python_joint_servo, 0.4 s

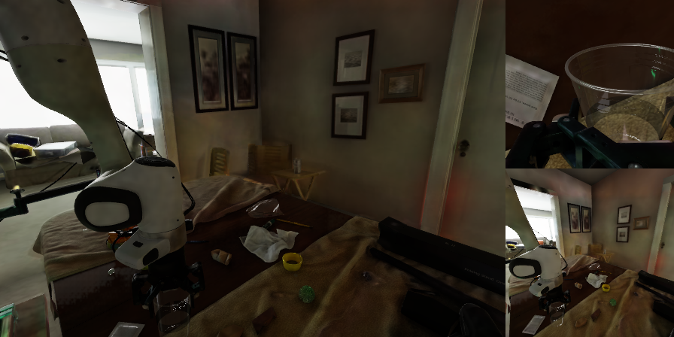R joints 35 14 -26 -160 39 170 85, 356 -5 42, 0 1 -100, 91 -41 0, 82. Camera 203 -467 487, 63 73 -26, 76 -65 -2
arm.servo_j([0.605, 0.244, -0.461, -2.793, 0.682, 2.969, 1.490])
arm.gripper.move(0.082)

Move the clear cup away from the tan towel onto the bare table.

arm.servo_j([0.730, 0.308, -0.471, -2.697, 0.649, 2.923, 1.664])
arm.gripper.move(0.083)
